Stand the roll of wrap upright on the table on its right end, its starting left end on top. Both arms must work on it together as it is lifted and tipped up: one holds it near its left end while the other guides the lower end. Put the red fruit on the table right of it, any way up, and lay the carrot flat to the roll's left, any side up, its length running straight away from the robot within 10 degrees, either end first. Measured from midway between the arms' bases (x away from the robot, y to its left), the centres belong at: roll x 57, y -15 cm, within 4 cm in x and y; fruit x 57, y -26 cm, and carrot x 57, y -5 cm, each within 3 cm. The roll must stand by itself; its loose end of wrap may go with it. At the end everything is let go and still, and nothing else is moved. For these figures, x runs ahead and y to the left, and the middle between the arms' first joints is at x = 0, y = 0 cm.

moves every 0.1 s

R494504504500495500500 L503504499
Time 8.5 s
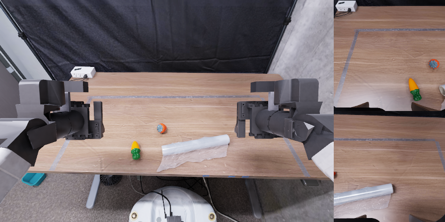C546 R563600328499569572600499502074 L439596325497565576600502503074

R488507509501490501500 L507508498500499500500
R479514516501482501500 L510514497500497500500
R471522521500476501500 L514520494499496500500
R465531524499471501500 L515526493498495499500
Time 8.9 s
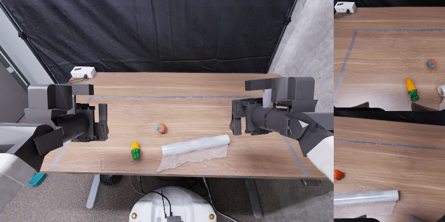C546 R558600333488566574599500516074 L442598324496564576600503503074

R461535524498468501500 L515528493499494499500
R460536523499466501500 L516529493500493499500
R459534524500465502500 L518530493500492499500
R459532524501465502500 L519530493501491499500
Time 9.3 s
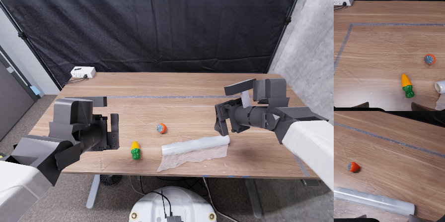C546 R548610341466567566589502545074 L449607322494565576600502505074

R458529524502465502500 L519531494501490499500
R458524525503464502500 L518532493501489499500
R458520526505464503500 L518532494501489499500
R459520526505464503500 L518532494501489499500
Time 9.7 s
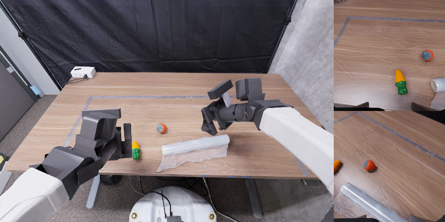C546 R537618349445566552570502571074 L457615319491564576599502511074

R459523523504465503500 L518533494501489499500
R459525520502465503500 L516534494500490500500
R460528515500465503500 L514534494500490500500
R461530512499465503500 L511531495500490500500
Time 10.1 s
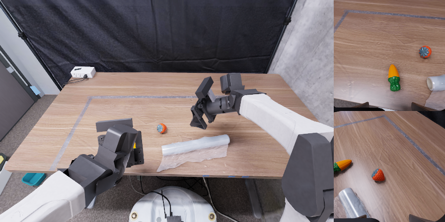C546 R525623360430562535544498590074 L464623317487564576599501516074

R462532509498465502500 L510529495500491500500
R466532504496467502500 L508526495500492500500
R469531500495470502500 L507524495499493501500
R476528493494475502500 L505522495499494501500
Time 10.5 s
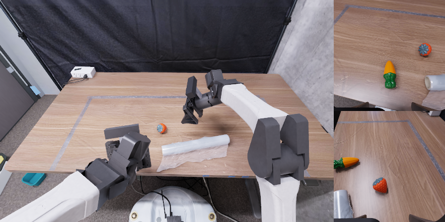C546 R514629368421560516515494599074 L468628317484563576598500521074

R482525488493480501500 L504521495499495501500
R489521483492486501500 L500517495499496501500
R494517482492492501500 L498515495498497502500
R497515483492495500500 L496513495498497502500
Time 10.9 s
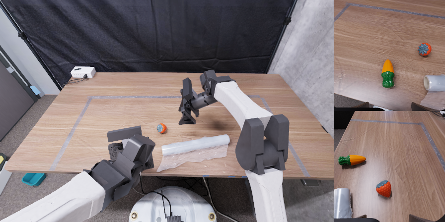C546 R511631368420560506503495600074 L469629317482562576597499524074

R498514486493497500500 L496513495498498503500
R498514489493498500500 L497513495497498503500
R498513491494498501500 L497513495497499503500
R498513492494498501500 L497512495497499502500
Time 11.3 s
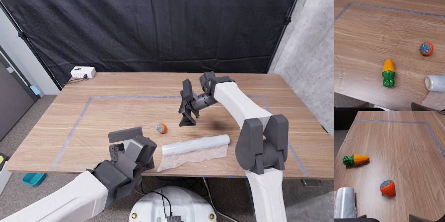C546 R511632366420560502501498600074 L469631316481563575597500525074

R498510494496499500500 L497508495
R499505497 L498503498
hold
R500498501
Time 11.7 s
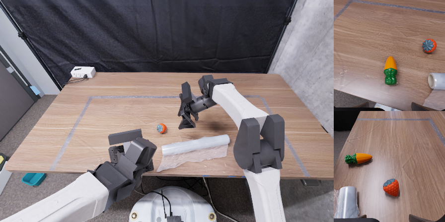C546 R510635365420560500500501600074 L469632316480564575597501525074

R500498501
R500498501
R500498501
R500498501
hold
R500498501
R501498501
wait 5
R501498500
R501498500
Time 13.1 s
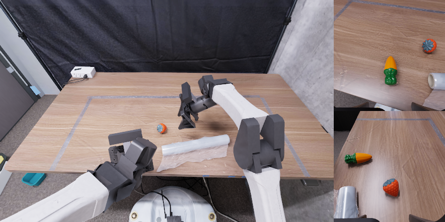C546 R510635365420560499500501600074 L469632316480564575597501525074

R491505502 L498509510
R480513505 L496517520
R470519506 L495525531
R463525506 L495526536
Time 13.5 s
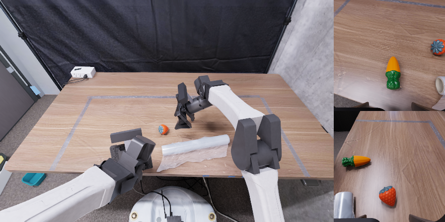C546 R505636365419559500499499600074 L466639320477565572596504528074

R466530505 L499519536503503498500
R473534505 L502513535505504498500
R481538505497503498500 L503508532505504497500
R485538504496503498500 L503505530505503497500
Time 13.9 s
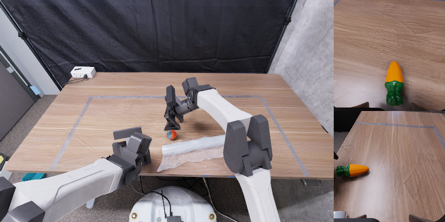C546 R494639365418558500498497600074 L464647327477566571596505527074

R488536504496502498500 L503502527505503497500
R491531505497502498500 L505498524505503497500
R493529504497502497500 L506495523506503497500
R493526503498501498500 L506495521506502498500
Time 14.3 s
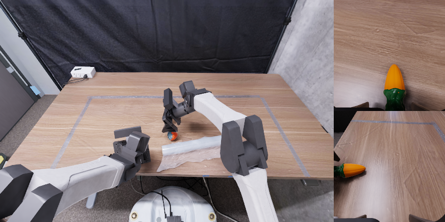C546 R492643366418558501499498600074 L463650331478566572596504526074

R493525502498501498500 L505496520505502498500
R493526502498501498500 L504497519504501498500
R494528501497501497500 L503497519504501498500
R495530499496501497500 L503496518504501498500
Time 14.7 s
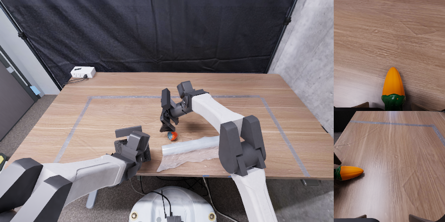C546 R489643367418557502499496600074 L463652333478566572597504526074

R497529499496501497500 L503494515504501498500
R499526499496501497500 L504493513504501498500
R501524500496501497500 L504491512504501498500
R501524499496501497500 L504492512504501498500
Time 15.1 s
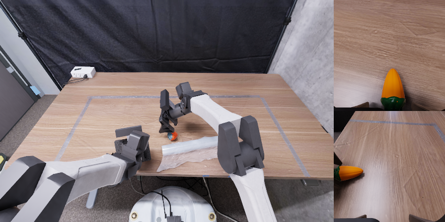C546 R489645367418557501499497600074 L463653334478565572597503526074

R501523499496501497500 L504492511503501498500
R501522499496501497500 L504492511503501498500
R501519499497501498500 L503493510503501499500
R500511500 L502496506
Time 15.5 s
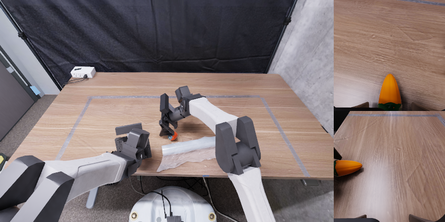C546 R489651366420560500500501600074 L464651336480564574597501525074

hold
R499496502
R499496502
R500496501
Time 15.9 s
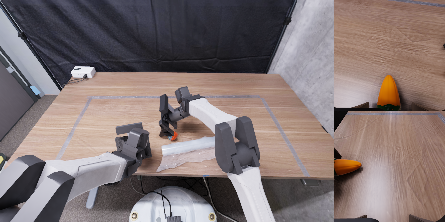C546 R489651366420560500500501600074 L464651337480563575597501525074

R500496501
R500496501
R500497500
R500497500
R500497500
R500497500
R500497500
R500497500
R500497500
R500497500
R500497500
R500497500
R500497500
R504485500500500500485
R508473501500500500485
R520459498500499499494
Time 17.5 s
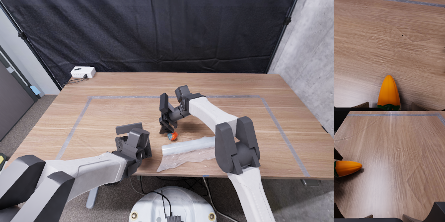C546 R489649366420560499500501600056 L464651337480563575597501525074

R529450494501498498507
R541458487500497496500
R548469481500496494500
R544482479499495494500
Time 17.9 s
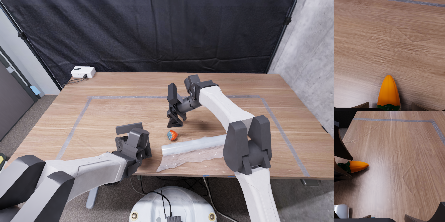C546 R500635365421562500499498600058 L464651337480563575597501525074

R540493477498495493500
R535502476497495493500
R531505477497495493500
R527504482498496494500
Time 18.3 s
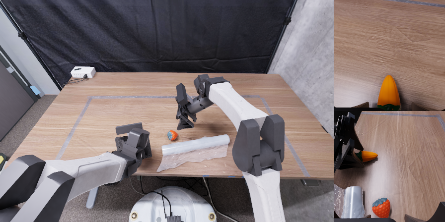C546 R509634360424565496495500600058 L464651337480563575597501525074

R521501487499497495500
R519499489500497496500
R517499490500498496500
R516499490499498496500
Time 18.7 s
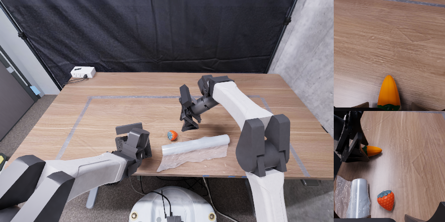C546 R514633358426567495493500600058 L464651337480563575597501525074

R516500491499499496500
R515500492499499497500
R515499493500499497500
R514499493500499497500
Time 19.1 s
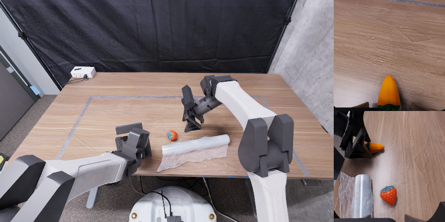C546 R516633357428569494492500600058 L464651337480563575597501525074

R511499494
R509500495
R507501495
R506501496
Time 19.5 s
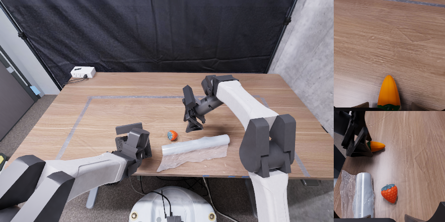C546 R517633357428569494492500600058 L464651337480563575597501525074

R506501496
R506501496
R506501497
R504500498
R502500499
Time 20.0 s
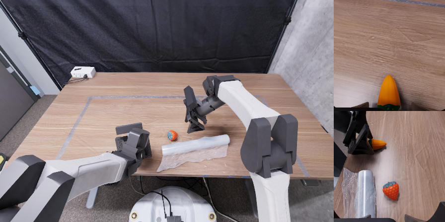C546 R519633356429570494492501600058 L464651337480563575597501525074

hold
hold
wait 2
R491508503500498500500
R483517505500497500500
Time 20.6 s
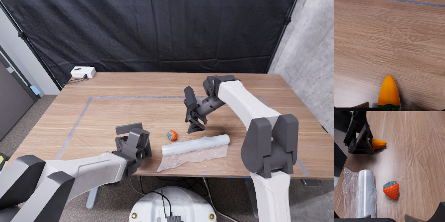C546 R519633356429570494492501600058 L464651337480563575597501525074

R473526506500497500500
R466533508500497501500
R467537508
R473540506
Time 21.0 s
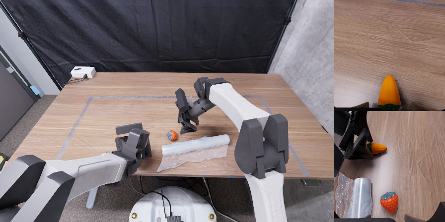C546 R510636356429570492487497599058 L464651337480563575597501525074

R480538504497501500500
R482535504497502500500
R485532504498502500500
R488529504497502499500
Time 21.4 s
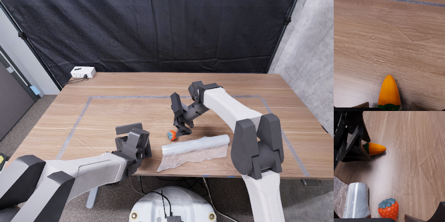C546 R506641356429570493488497599058 L464651337480563575597502525074

R488529502497501499500
R489527502497501499500
R490528502497501500500
R491530501496501499500
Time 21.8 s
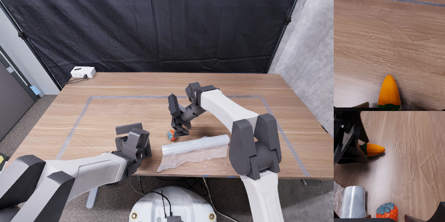C546 R504643357429570494488496599058 L464651337480563575597502525074

R492531500496501499500
R493529500496501499500
R494526499496501499500
R495523500496501499500
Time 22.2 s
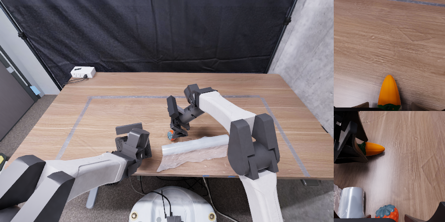C546 R503645357429570494488497599058 L464651337480563575597502525074

R496523500496501499500
R496523499496500499500
R496523499496500499500
R496520499496500499500
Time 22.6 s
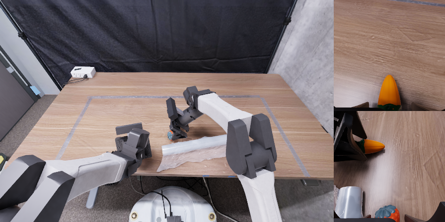C546 R503649356429570492488500599058 L464651337480563575597502525074

R497510500
R498499503
R499493505
R499492505503500501500
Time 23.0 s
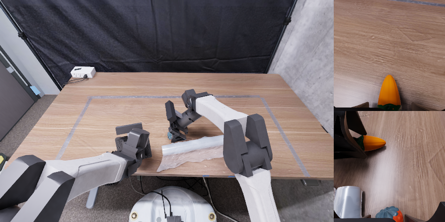C546 R502652356430571490488502599058 L464651337480563575597502525074

R500494503
R500495502
R500495501
R500496501
R500496500
R500496500
R500496500
R501496500
R501496500
R500496500
R500496500
